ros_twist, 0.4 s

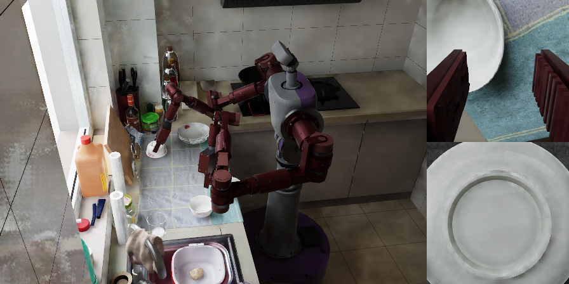R 611 -225 57, 42 -5 -91, -8 -100 1, 90. L 384 178 114, 14 26 -96, -48 -83 -30, 31. Camera 511 1558 1278, -9 -82 -56, -99 11 0

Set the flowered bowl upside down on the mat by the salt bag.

right_twist: {linear: {x: 0.000, y: 0.002, z: 0.002}, angular: {x: -0.01, y: 0.00, z: 0.00}}
right_gripper: {position: 0.053}
left_twist: {linear: {x: 0.000, y: 0.001, z: -0.003}, angular: {x: 0.00, y: 0.00, z: 0.01}}
left_gripper: {position: 0.030}
